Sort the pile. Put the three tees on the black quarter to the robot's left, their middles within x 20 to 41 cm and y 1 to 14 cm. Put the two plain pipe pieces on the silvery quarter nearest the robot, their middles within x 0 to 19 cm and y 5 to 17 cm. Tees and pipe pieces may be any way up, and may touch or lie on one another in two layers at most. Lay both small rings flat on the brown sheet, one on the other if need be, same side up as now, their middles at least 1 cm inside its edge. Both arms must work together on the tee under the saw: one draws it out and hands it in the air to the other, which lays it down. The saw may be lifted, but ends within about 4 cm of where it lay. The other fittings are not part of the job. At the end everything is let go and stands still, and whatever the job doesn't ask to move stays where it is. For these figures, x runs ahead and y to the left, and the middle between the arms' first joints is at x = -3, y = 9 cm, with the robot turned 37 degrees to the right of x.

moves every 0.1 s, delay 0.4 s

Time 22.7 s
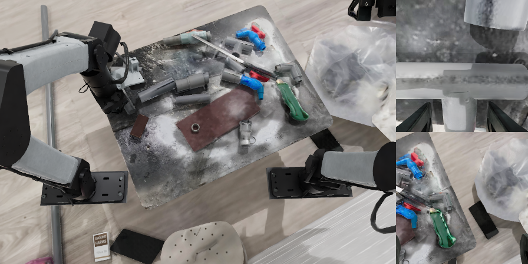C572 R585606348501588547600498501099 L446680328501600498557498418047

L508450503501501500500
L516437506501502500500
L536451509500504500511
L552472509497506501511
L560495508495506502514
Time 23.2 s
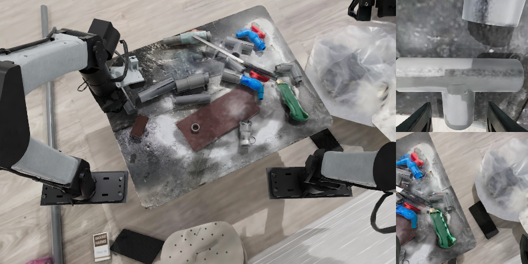C572 R585606348501588547600498501099 L447674330501600498557498418047

L561506511494505502509
L545513511497502501508
L532516510
L517512504
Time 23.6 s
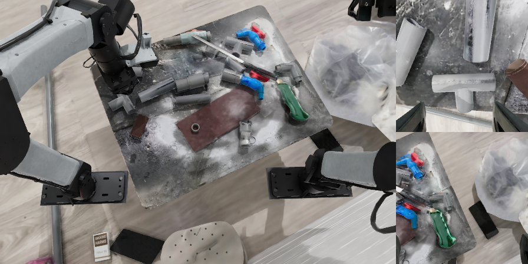C572 R585606348501588547600498501099 L462662336501600500548500412061

L510505504
L507500504
L506498502
L506498502
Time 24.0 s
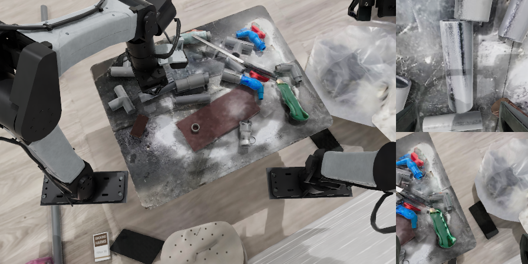C572 R585606348501588547600498501099 L473668339499600496544497410068

L505498501
L505498502
L504499501
L503499501
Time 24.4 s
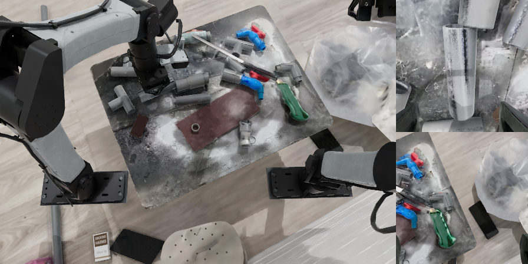C572 R585606348501588547600498501099 L473668339499600497546498411068

hold
hold
hold
hold
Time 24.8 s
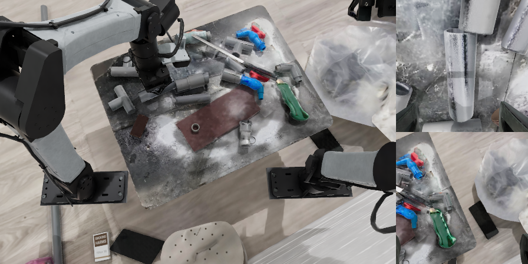C572 R585606348501588547600498501099 L474667340500600498546498411068

L501511499500501500490
L501521499500501500490
L501528498499500500492
L499530497
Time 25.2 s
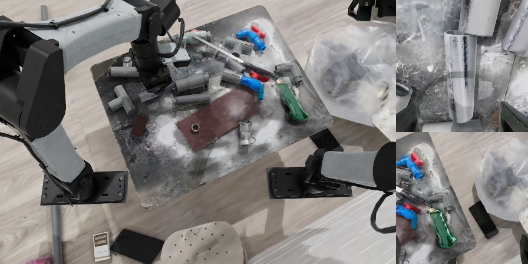C572 R585606348501588547600498501099 L474667340500600498546498411068

L499527497
L500524498
L500517498
L500510498
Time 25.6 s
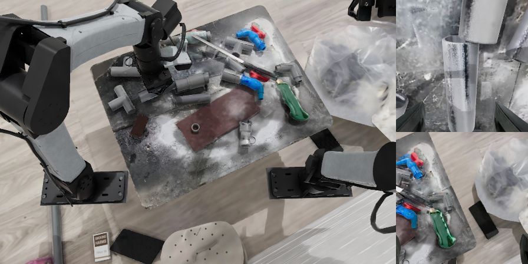C572 R585606348501588547600498501099 L475674340500600498546498411057

L499506498
L498504496
L498504495
L497504494
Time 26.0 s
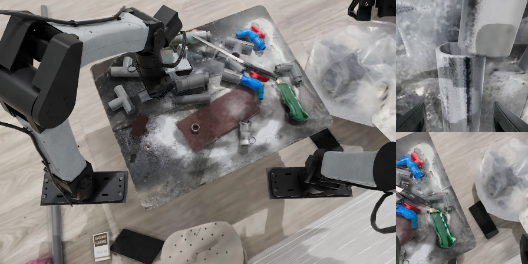C572 R585606348501588547600498501099 L475679340500600498546498411057

L498503495
L499502497
hold
L500500499500501500460
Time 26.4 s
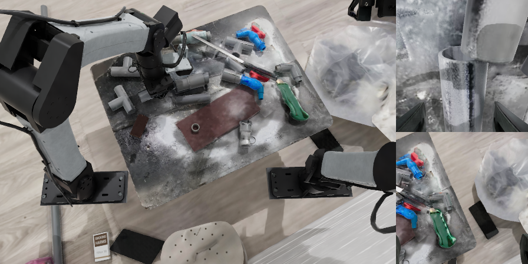C572 R585606348501588547600498501099 L475679340500600498546499411057

L500499499500501500460
L500499500500501500461
L500499500500500500470
L500499500500500500470
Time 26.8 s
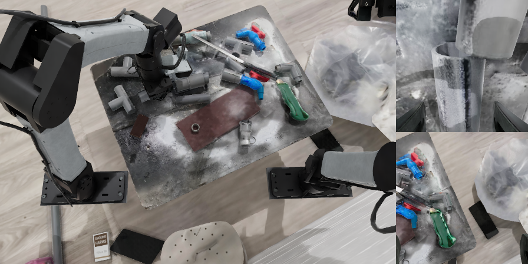C572 R585606348501588547600498501099 L475680339500600498546498411039

L500499500500500500470
L498488500
L496477500
L497456496
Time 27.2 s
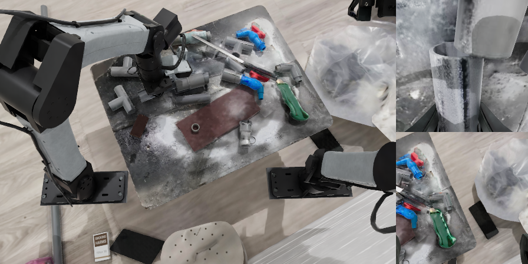C572 R585606348501588547600498501099 L475680339500600497546498411031

L499435494
L502441468503495499490
L503458440502491500490
L501482415498487502490
L499494411497483503490
L498510428498481502490
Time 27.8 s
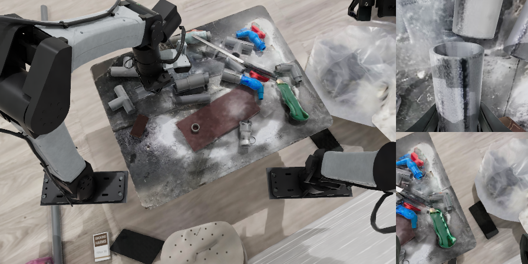C572 R585606348501588547600498501099 L475667338501600500547499412031

L499521443500480500490
L500532470501483499490
L503536492503487498490
L508532506504490496490
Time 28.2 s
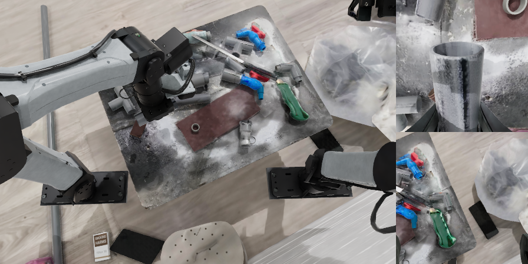C572 R585606348501588547600498501099 L478663309499600497551498414031

L510531510504494496490
L509519509504496497490
L507509509504497497490
L506501508503498497490
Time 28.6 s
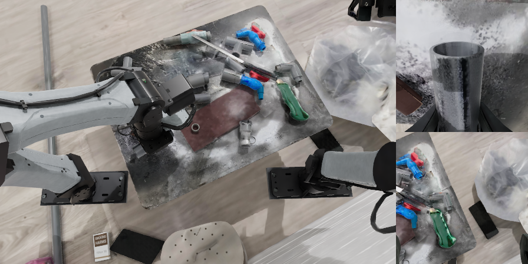C572 R585606348501588547600498501099 L476675299497600495560498420031

L503500507503498498490
L501501504
L500501504
L499500503501498500523
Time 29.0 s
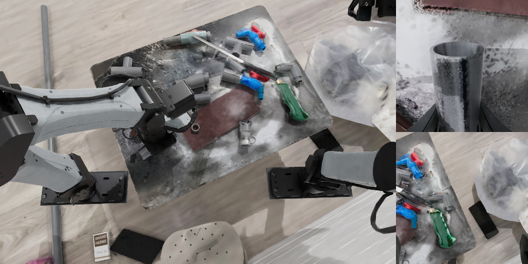C572 R585606348501588547600498501099 L478679300499600497562498421031

L499500502501499500523
L499500502501499500521
L499500502
L499500502
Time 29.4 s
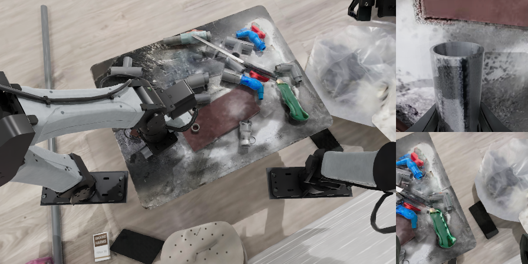C572 R585606348501588547600498501099 L478680301500600498562498422033

hold
hold
hold
hold
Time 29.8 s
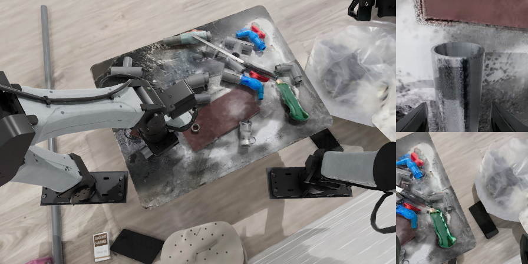C572 R585606348501588547600498501099 L478680301501600498563498422053

L500479500
L500459500
L512444513500506500500
L524440526500512500500
L534462541498522503500
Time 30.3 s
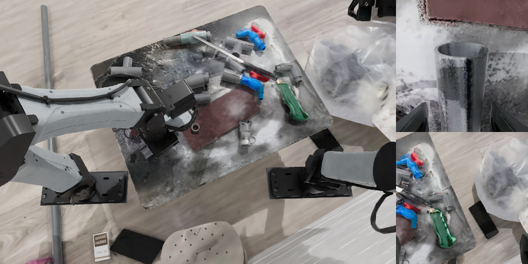C572 R585606348501588547600498501099 L478679301500600498563499422053

L539486548497530506500
L543503552496535507500
L547506554497538505500
L540511544498533502505
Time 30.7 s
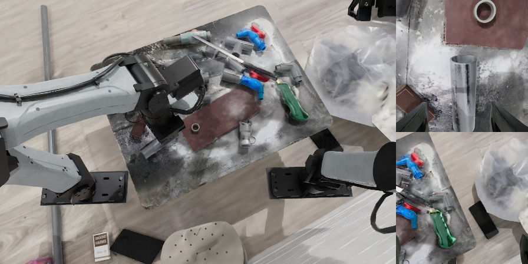C572 R585606348501588547600498501099 L487661311505600502558499419053

L529519532499528501505
L512517512498519502500
L506511505498512501500
L506502503499508500500
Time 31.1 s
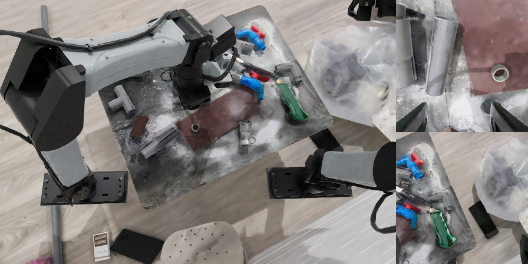C572 R585606348501588547600498501099 L503663330501600500532499405055

L506499503500505499500
L505500502500504499500
L504502501499503500500
L504502501
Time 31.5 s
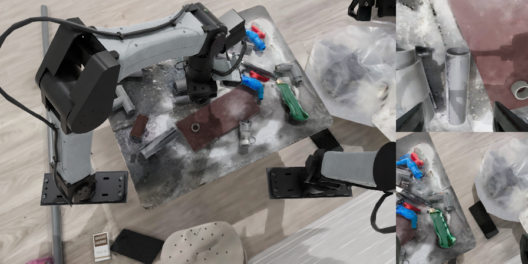C572 R585606348501588547600498501099 L504668333498600498519498402057

L503502500
L500501498
L499500498
hold
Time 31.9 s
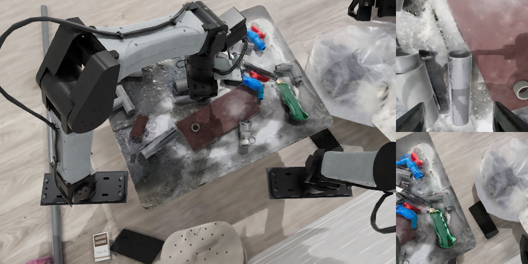C572 R585606348501588547600498501099 L505667334499600499516499401057

hold
hold
hold
hold
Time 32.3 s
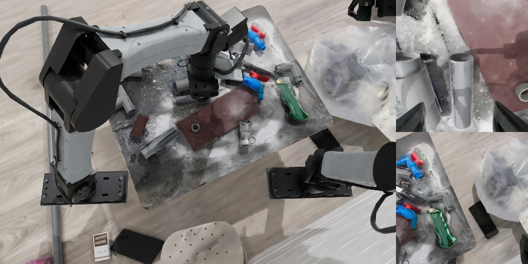C572 R585606348501588547600498501099 L505668334499600498516499401057

hold
L502511498500500499491
L504521497500501499491
L504528497500501500493
L504531498
L504530499
L504527499
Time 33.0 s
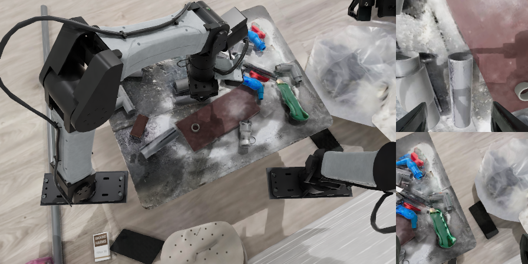C572 R585606348501588547600498501099 L505669333499600498516499401049

L504518499
L505511500
L504506499
L503505498
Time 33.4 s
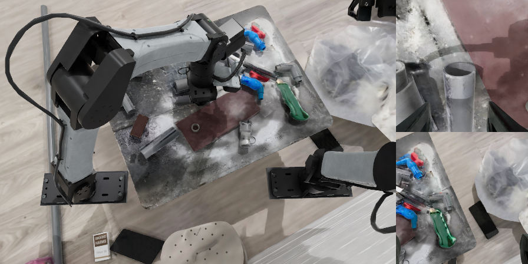C572 R585606348501588547600498501099 L504677333497600497516498401048

L502505498
L501505497
L500505497
L499504498
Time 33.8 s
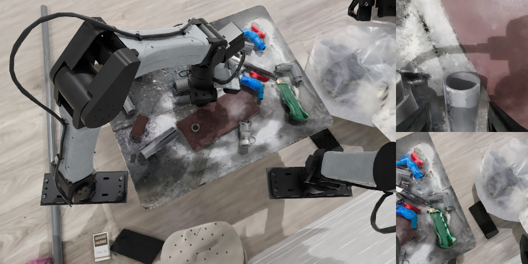C572 R585606348501588547600498501099 L505679334499600498515498401048

L500503499
hold
hold
hold
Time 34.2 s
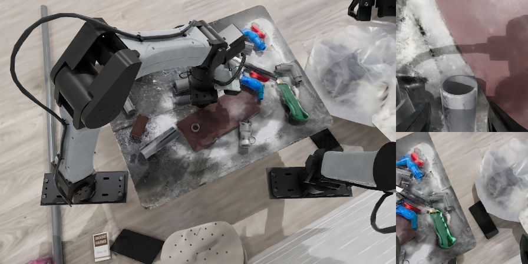C572 R585606348501588547600498501099 L506680333499600498515498401048

L499499499500500500460
L499499500500500500460
L500499500500500500471
L500499500500500500474
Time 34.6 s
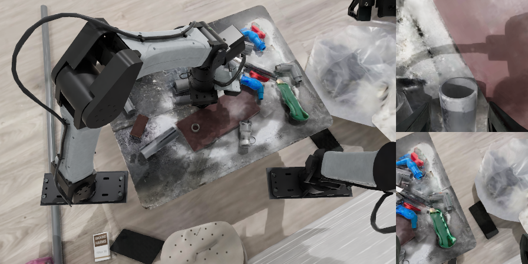C572 R585606348501588547600498501099 L506680333499600498515498401048

L500499500500500500474
L500499500500500500474
L500485500
L500472500
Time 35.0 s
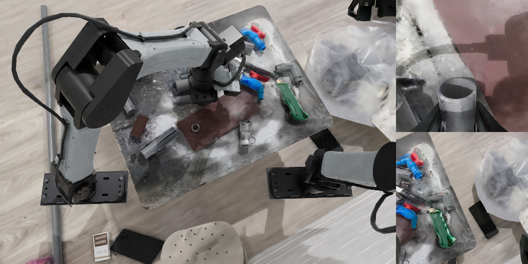C572 R585606348501588547600498501099 L506680333499600498515498401027

L497451492500499500490
L497433486501498498490
L488441463501495498490
L481456443502493498490
L474477428500491499490
L472490425499490500490
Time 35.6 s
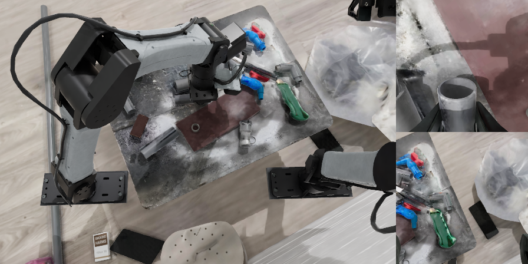C572 R585606348501588547600498501099 L505674331497600496515497401027

L476493431500487499490
L479493434502486497490
L487507450502487495490
L492523465502488495490
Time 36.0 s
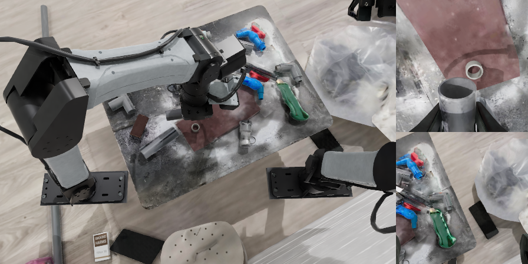C572 R585606348501588547600498501099 L498665310496600497518498402027

L500532486501489495490
L507532498502492495490
L513527504502495493490
L513526504502497494490
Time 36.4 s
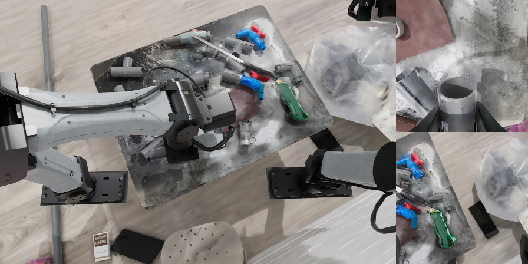C572 R585606348501588547600498501099 L491668289495600497524498403027

L511515503502498495490
L511505503501498495490
L510499503501499496490
L508499503501499496490
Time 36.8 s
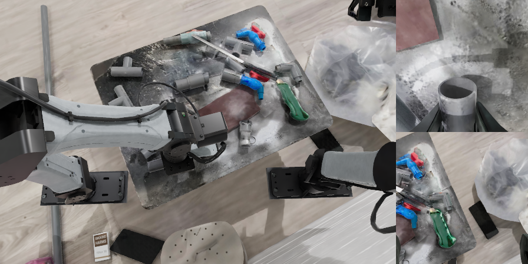C572 R585606348501588547600498501099 L489678288495600497530499405027

L508499503501499496490
L508499503501499496490
L508499503501499496522
L508500502501500497522
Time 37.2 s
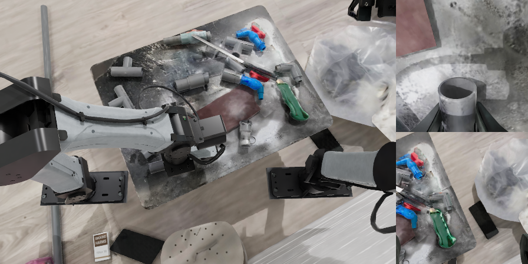C572 R585606348501588547600498501099 L490680288496600497531499405027

L506500502501500498520
hold
L497500500
L497500499
L497500499
L497499500
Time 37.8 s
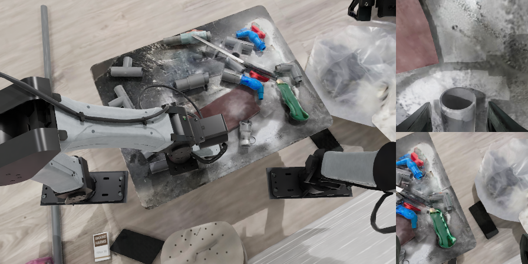C572 R585606348501588547600498501099 L493680289501600499531499405048

L497499500
L498499500
hold
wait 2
L502499500
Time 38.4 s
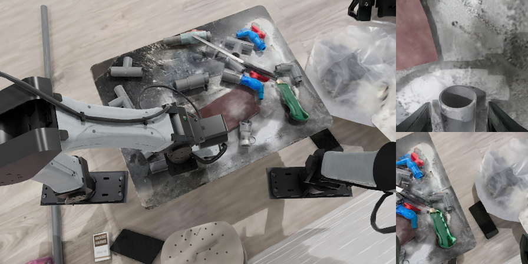C572 R585606348501588547600498501099 L492680289499600499531499405048

L502499500
hold
hold
hold
R488513490496489500493 L500483500
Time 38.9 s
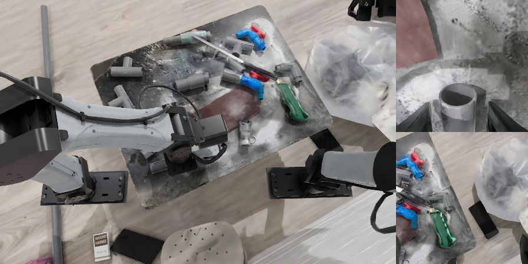C572 R585606348501588547600498501099 L492680289499600498531499405048

R477527480493479500493 L500466500
R462543467489466499487 L500445508501500493500
R452549460488456498490 L497432515503501487500
R448550458488451496485 L491441532506503475500
R448551457489449495490 L488455546509504466500
R450552458489449493485 L488470554510507459505
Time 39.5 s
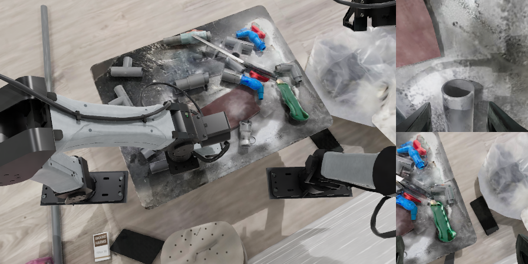C572 R580614343496592539599498515088 L494673289501600499531499405048

R452553458491450491490 L497475555512511454505
R455552460493451489485 L509471557515514449505
R458553461495453487490 L516465557517516446500
R462555466497457487487 L518458557520517443500
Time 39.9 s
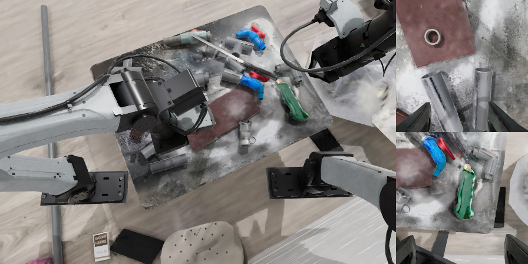C572 R562633327485597518578500562069 L487656303530595508535497407050

R464559470499461487491 L518453557521518441500
R476557483501474491494 L515452555522517441505
R485552493502485495500 L512448552523516441505
R494531504504495499500 L509448540523514450500
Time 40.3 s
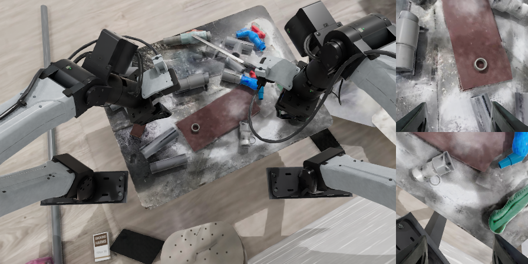C572 R546651311492600501533501594050 L484652322568572516534489407054

R495514506504498500500 L505446533522512456500
R496504505 L501454522518509467500
R500502501 L497464512515508476500
R502502498 L496470503513507483500
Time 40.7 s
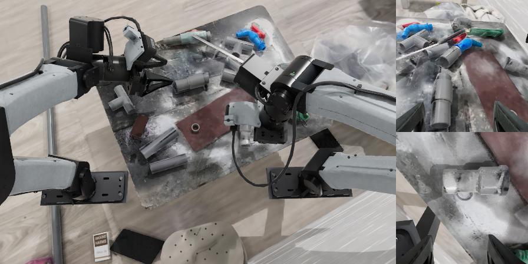C572 R541668304501600498509501600045 L486647339593531518523484404058

R504502497 L496475496512505489500
R504502497 L497478493511504493500
R504502497 L497485493508503496500
R504502497 L497492494505502498500
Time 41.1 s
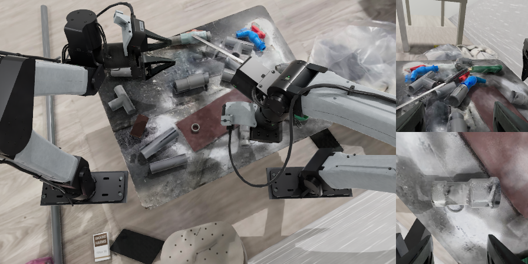C572 R539669306499600502508498600045 L487641347598507516517487402058

R503501497 L496497495504501499500
R501500498 L497498497503500499500
L498498498
hold
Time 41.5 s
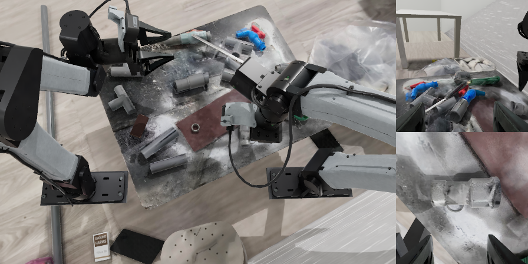C572 R539669306500600502508498600045 L487636346599501513513492401058

hold
hold
L500502501
hold
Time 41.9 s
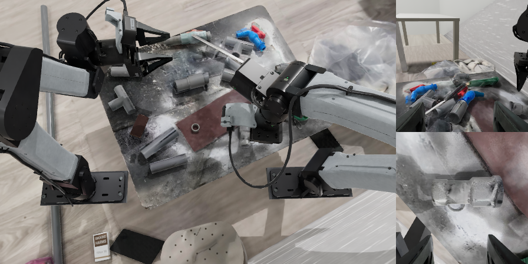C572 R539669306500600502508498600045 L486636345599500512512495401058

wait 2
R501509499500502500494
R502519497500504500494
R503528497500505500493
R500531501501505502500
R495527505502503503500
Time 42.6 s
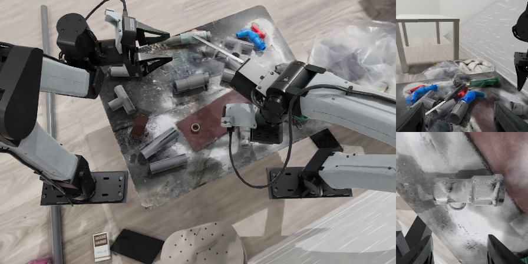C572 R540669305501600501508499600042 L486636345599500513512495401058

R491523508503502504500
R488515509504501505500
R488510509504501505500
R489506508503501504500
